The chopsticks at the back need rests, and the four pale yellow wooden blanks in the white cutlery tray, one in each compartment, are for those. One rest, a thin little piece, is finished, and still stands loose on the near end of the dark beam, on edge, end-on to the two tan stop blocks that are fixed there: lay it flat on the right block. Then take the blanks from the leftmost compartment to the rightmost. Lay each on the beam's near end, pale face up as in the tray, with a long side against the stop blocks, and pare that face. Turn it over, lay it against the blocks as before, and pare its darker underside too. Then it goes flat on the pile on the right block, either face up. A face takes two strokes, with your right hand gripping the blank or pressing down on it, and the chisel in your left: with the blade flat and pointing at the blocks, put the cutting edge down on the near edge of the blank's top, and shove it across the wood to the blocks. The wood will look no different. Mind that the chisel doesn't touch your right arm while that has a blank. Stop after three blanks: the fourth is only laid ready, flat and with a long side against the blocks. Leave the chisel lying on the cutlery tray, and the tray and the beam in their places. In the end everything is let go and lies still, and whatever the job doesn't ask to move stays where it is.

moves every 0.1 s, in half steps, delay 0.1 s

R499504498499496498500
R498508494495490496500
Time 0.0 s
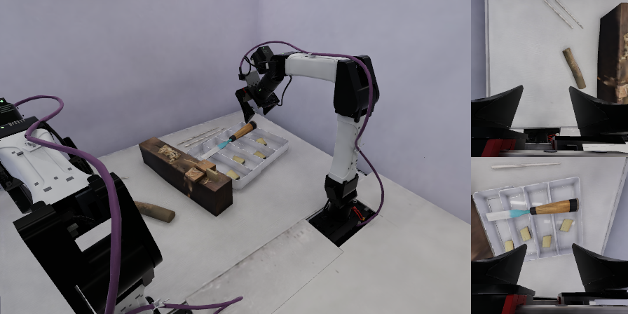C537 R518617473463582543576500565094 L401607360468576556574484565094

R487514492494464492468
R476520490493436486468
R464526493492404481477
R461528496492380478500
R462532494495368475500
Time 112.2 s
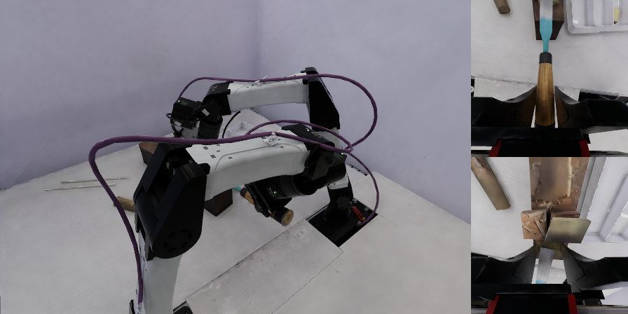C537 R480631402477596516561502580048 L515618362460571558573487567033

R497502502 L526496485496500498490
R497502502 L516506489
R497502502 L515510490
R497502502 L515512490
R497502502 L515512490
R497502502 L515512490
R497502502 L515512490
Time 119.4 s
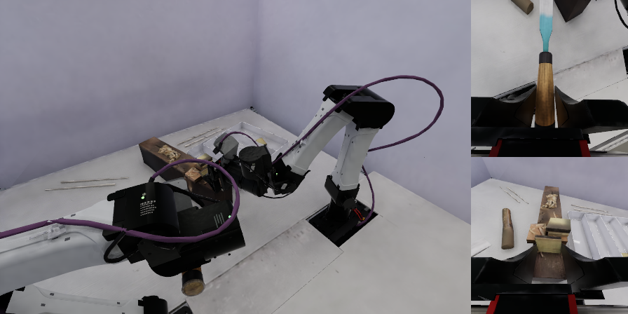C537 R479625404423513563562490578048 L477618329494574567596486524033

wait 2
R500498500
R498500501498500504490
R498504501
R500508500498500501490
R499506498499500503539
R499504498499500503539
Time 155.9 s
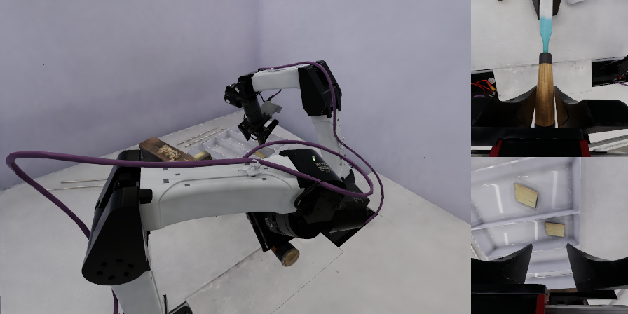C537 R521640463530591530565503424071 L516615339476573564587487547033

R527510496496504491500
R524508496497504492500
R521508495497502492500
R513504494498500494500
R507500495
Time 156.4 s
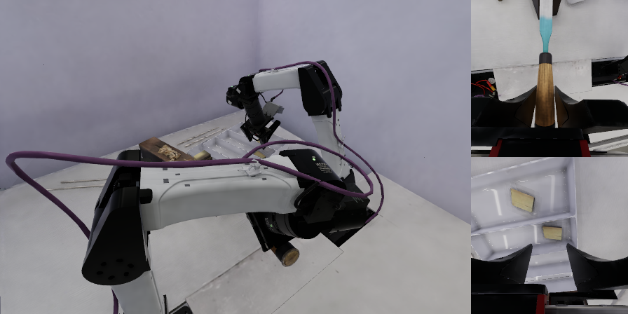C537 R524641463532590528564501423071 L516615339476573564587487547033

hold
hold
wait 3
R501500502502500496500
R503500505507500493500
R502512511515502490500
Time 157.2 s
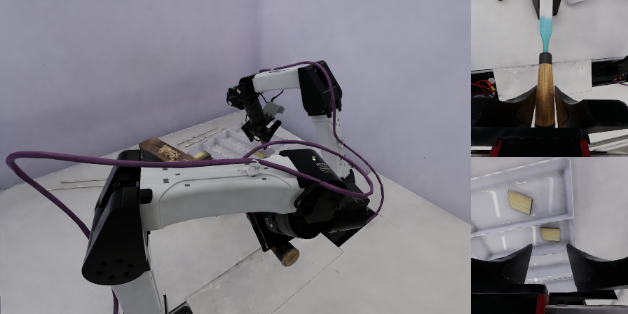C537 R525641463534590528564500423071 L516615339476573564587487547033

R500526514523502487500
R491548511519500489500
R478560510517498496500
R477558509510498500500
R482552505507498503500
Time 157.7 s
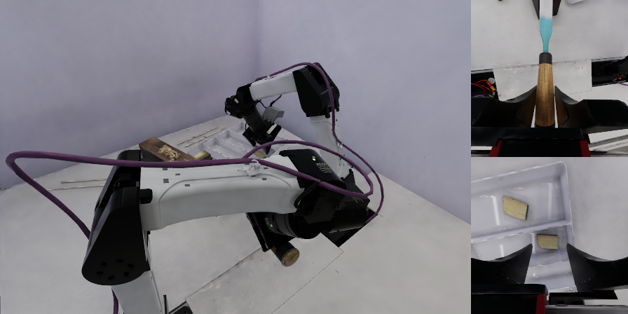C537 R528648463542584533563499423071 L516615339476573564587487547033

R485534506505498504500
R485524503504498502500
R483514504
R485510506
R485508503
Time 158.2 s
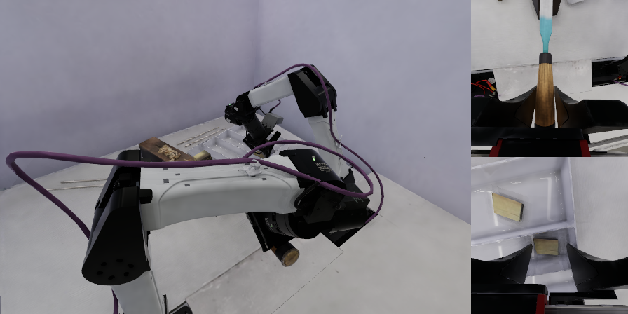C537 R528653462543584533563498422071 L516615339476573564587487547033

R485506503
R485506503
R485504503
R486504505
R491504504
R497502502
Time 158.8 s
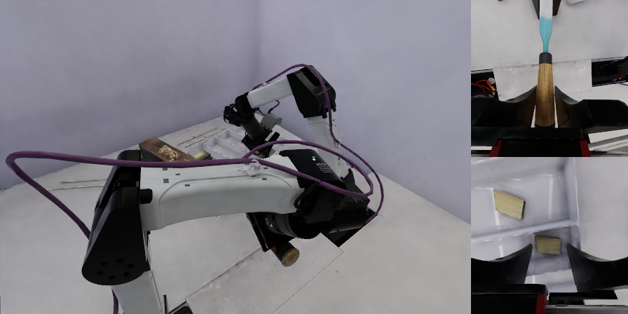C537 R527654463542584534564499423071 L516615339476573564587487547033

hold
hold
hold
hold
R500498500500500500465
R500498500500500500465
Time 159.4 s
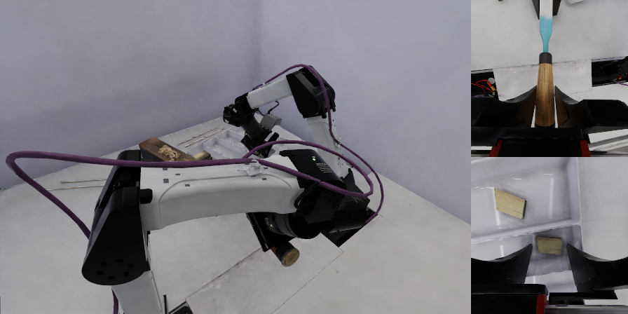C537 R526654463542584535564500423066 L516615339476573564587487547033

R500498500500500500474
R500498500500500500489
R500498500500500500489
R500498500500500500489
hold
R498498501
R503488498
R508478494498500497490
R514444485493500493490
R519410478490498490490
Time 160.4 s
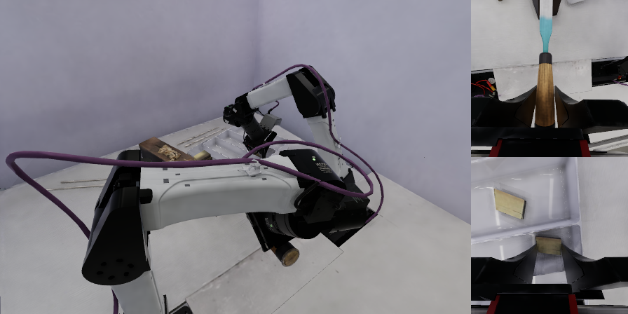C537 R527654462543584534564499423048 L516615339476573564587487547033

R502376472494484495490
R492358460494468499490
R468352425496434501490
R445352399497404502490
R421384368499378506490
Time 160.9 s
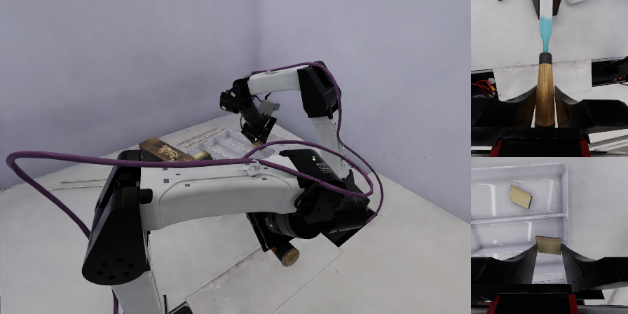C537 R523635457537584539575497434048 L516615339476573564587487547033

R406416349500364507490
R403460338498358504490
R391482339495356503490
R381494339495352503490
R374494339495350503490
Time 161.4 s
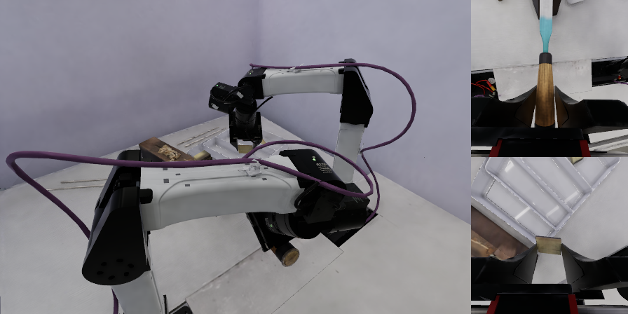C537 R507622426497585553599497510048 L516615339476573564587487547033

R379492353493360505490
R385488368493372505490
R406488407493406507490
R419490435493434507490
R435492465492462510490
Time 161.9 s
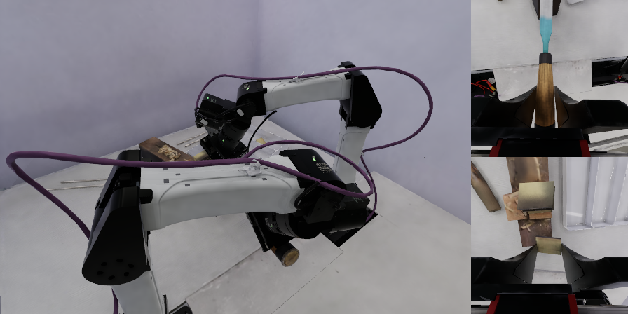C537 R491624402467587535567496574048 L516615339476573564587487547033

R445492480495480513490
R457496486495488513490 L499500498
R462498487495490513490
R463502492495490513490 L506500513500492500490
R464506493495490511490 L514502527500484500490
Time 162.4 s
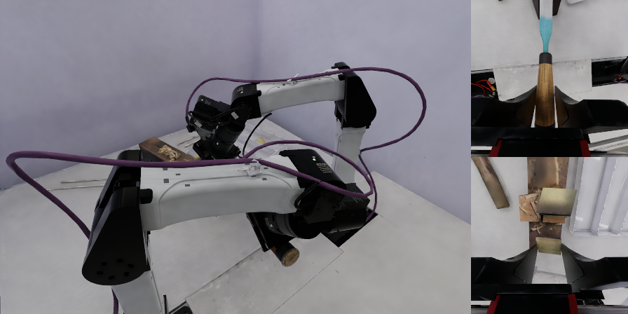C537 R486625400463587532561497579048 L516615339476573564587487547033

R464512498494490509490 L528504561497470499490
R464516501493490507490 L538500593498458497490
R466516504493490507490 L531494595500462493490
R467514506495492506490 L518494580501470494490
R473512507495494506490 L501490540499484496490
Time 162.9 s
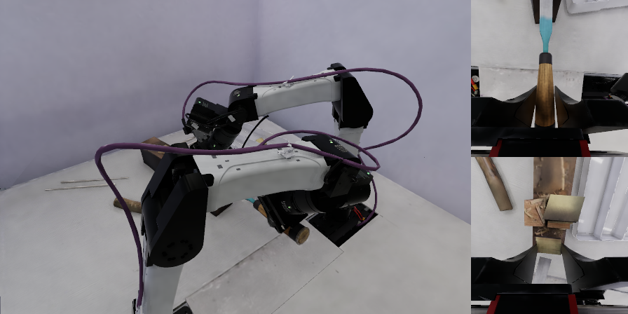C537 R484626400461587531559498580048 L522618352465573558578489562033

R477510506495494506490 L496484519501490494490
R478504503495494506490 L495484506499494496490
R480502502495494506490 L494484502501494497490
R480502502495494506490 L496484501501496497490
R480500502495496506490 L497484502
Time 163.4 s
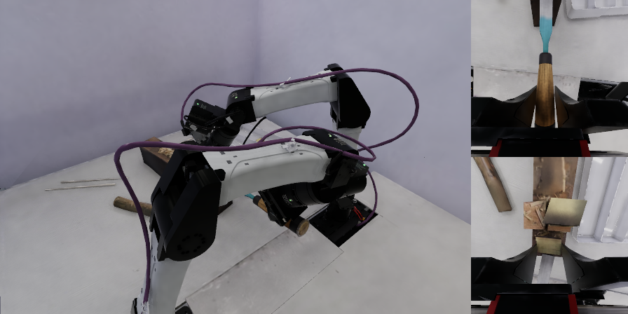C537 R483628401462587531559497581048 L523619356463574557575488565033

R482498502495496506490 L497486502
R487498499496496505490 L497488502
R491496497 L496492501
R493496497 L497496499
hold
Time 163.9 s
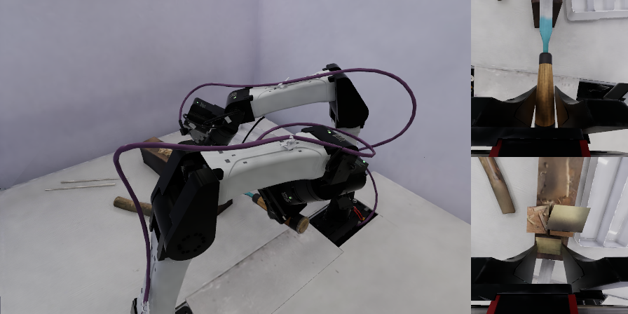C537 R480628401459587528557501582048 L522617356462574556574487566033

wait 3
R495500503 L501498504
R490500507500498500490 L498498508501502497490
R485502513 L491498516
R478502518 L485498520
R481498515 L484498519
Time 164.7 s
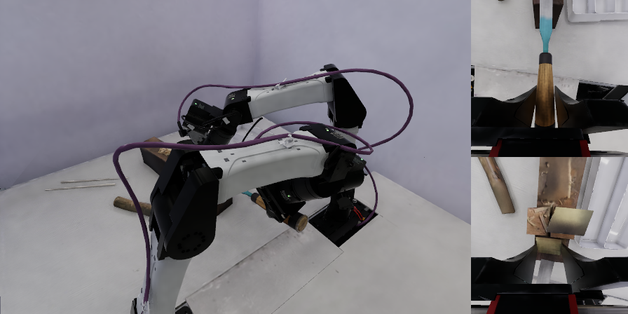C537 R480629402460587527557500582048 L521617357462574555573487567033

R487496509 L481498511500504500490
R490496507501502504490 L488496504
R491496504502502506490 L493494500
R489502502502502506490 L497496499502506499490
R489508502500502507490 L498496501502506496490
